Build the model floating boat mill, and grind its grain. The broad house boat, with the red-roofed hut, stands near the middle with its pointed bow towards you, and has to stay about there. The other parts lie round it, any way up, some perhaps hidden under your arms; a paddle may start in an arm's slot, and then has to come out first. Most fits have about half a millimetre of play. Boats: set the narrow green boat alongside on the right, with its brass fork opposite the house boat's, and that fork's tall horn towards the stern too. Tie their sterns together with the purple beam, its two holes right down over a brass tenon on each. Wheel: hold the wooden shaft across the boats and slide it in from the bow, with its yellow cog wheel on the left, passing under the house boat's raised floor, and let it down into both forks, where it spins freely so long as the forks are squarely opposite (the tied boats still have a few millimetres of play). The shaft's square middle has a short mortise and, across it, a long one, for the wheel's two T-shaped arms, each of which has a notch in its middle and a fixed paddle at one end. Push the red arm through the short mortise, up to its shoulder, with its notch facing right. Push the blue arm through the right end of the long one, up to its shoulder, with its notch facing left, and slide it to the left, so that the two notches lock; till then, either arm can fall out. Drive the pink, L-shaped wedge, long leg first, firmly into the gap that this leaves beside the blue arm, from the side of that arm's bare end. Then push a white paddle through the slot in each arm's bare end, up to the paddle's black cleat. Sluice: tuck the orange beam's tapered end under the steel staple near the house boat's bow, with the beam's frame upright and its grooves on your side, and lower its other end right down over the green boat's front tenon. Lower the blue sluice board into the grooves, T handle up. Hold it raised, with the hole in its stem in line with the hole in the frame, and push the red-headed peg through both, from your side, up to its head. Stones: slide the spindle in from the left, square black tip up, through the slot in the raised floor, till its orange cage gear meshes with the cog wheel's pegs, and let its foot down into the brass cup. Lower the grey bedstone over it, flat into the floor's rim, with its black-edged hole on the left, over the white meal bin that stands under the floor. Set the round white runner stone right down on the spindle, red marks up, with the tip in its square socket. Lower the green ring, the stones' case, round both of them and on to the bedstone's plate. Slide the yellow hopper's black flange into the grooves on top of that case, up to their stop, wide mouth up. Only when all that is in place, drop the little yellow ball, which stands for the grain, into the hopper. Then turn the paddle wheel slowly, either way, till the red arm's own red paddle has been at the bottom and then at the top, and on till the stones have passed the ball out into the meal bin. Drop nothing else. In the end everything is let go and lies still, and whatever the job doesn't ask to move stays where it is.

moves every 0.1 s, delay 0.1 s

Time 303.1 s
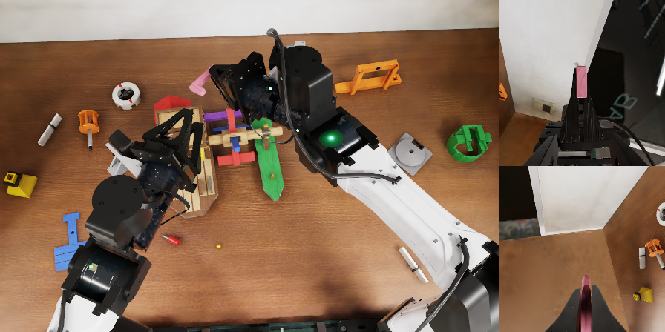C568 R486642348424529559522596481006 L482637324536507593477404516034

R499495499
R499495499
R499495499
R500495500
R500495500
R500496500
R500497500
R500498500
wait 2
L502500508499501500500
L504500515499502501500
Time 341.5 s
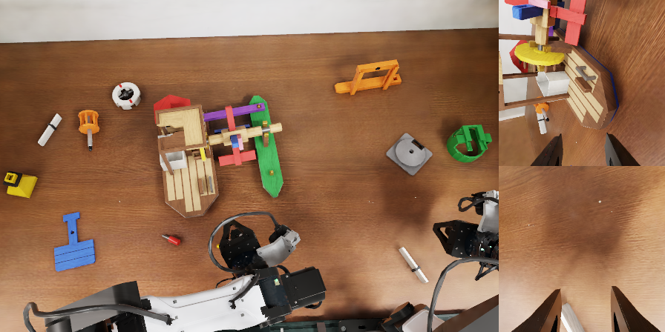C568 R601709296471583547593535494030 L494696297471551581528585456028

R497512461506471480500 L494495490501513522500
R495511463505471482500 L496498488501514522500
R493508475504477486500 L500500488500512516500
R492508478503478488500 L502503485500513516500
R500500500500500500500 L500500500500500500500
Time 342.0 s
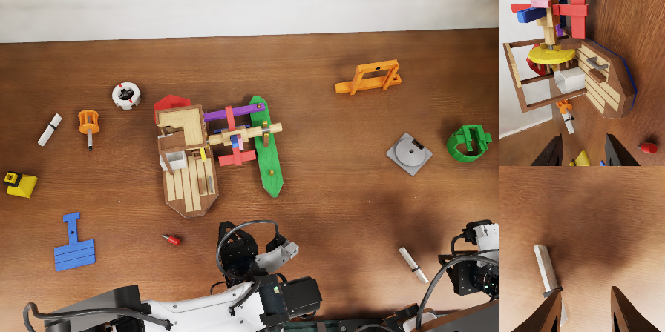C568 R603712283476586545596515523030 L491694296469546583507589454028

R500500500500500500500 L500500500500500500500
L505498503
L503499503
L503499502
L502499502
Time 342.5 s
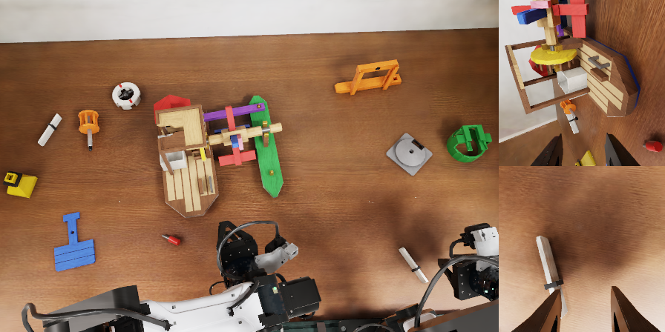C568 R602712282475586544596516522030 L491694296470545584505589454028

L501499502
R498501493502494496500 L493508503493497499500
R495503485502489493500 L486516505485495498500
R492505479503484491500 L479524503478493498500
R486508476503480491500 L477530499474494498500
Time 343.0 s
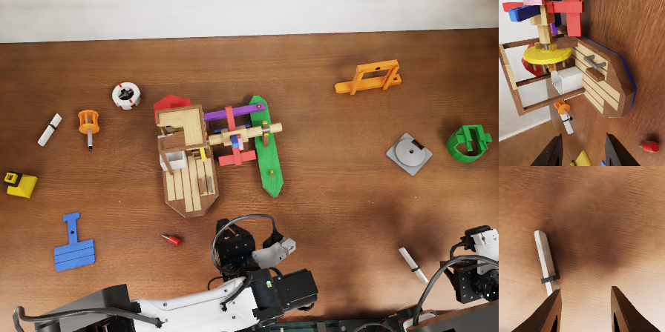C568 R603712280478586546595510528030 L488696298467553578510584447028

R482511475503478491500 L480532495473496496500
R480511476503477490500 L482532493472497495500
R484509483502482492500 L487531491472499492500
R488507490501487495500 L490530490473501490500
R490506494499492499500 L494528489474503487500
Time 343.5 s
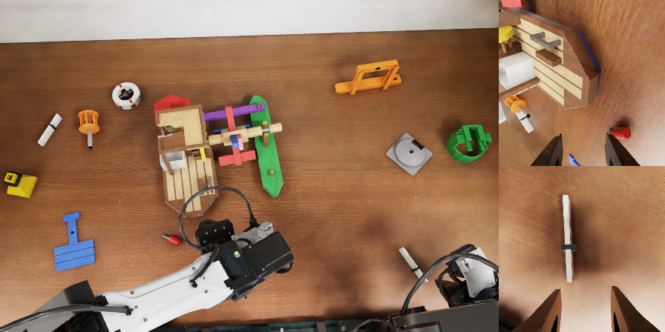C568 R600713273478587545589499546030 L481705298468574559519566428028

R490506495499496501500 L497525489475505486500
R490506496498498502500 L501522489476507483500
R490506496498499502500 L504519489478508482500
R490506496498499503500 L508515489481510480500
R490506496498499503500 L511512490483512478500
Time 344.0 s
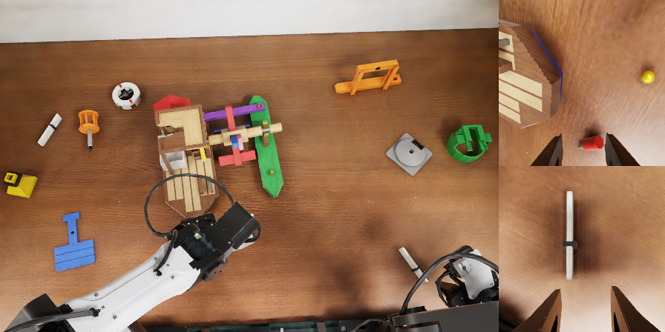C568 R600713273478587544587496550030 L477712297487592538529540413028

R490505496498499503500 L512508492487513476500
R490506496498499503500 L514504494489515475500
R490505496498499503500 L516499494493516475500
R490505496498499503500 L517496496496517475500
R490505496499499503500 L516492497499517475500
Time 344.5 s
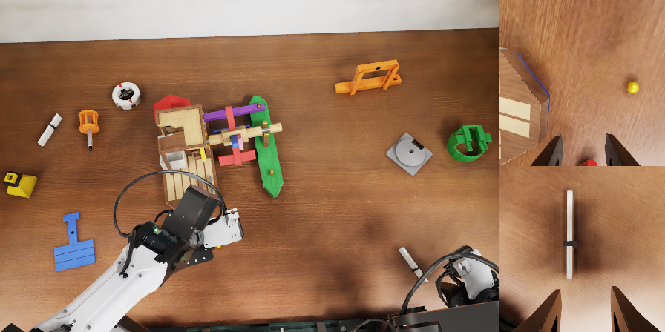C568 R600714273478587544587496550030 L478713299518593532527527408028

R490505497499499503500 L515489498501517476500
R490505497498499503500 L515486498505518477500
R490506497498499503500 L515483499507518477500
R490505497498499503500 L513480499510518478500
R490505496498500503500 L512478499511517479500
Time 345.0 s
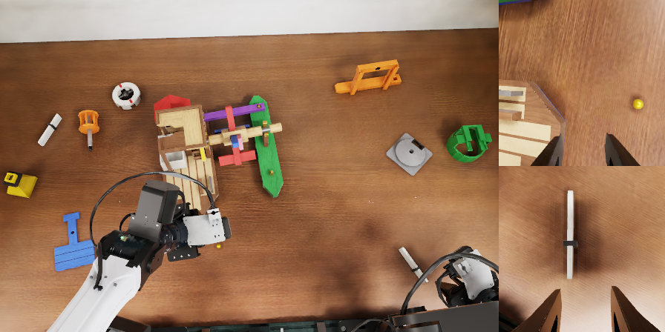C568 R600714273478587544587496550030 L479707302544582537520531407028

R491505496498500503500 L511478498513516481500
R491505496498500503500 L510480497512515483500
R490505496498499503500 L509483495510513486500
R490505497498499503500 L509488495505511489500
R490505497498499503500 L507489495504509491500
